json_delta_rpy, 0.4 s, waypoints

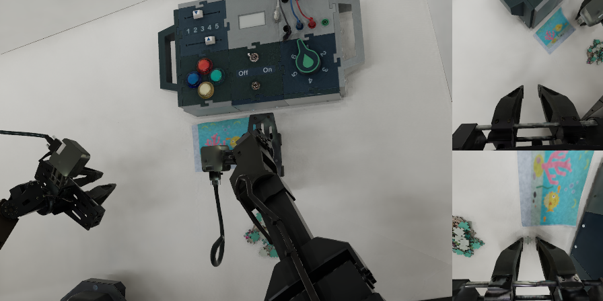R 339 -43 12, 3 1 -100, 100 8 3, 24. L 282 266 137, 24 -22 -95, -61 -79 3, 30. Camera 292 -200 859, 7 29 -95, 2 -96 -29

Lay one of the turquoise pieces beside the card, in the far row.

{"right": {"position": {"x": -1.5, "y": -0.9, "z": 6.9}, "rotation": {"roll": -0.2, "pitch": 0.4, "yaw": 0.0}, "grip": 0.32}, "left": {"position": {"x": -0.1, "y": -0.1, "z": 0.1}, "rotation": {"roll": 0.0, "pitch": 0.1, "yaw": 0.1}}}
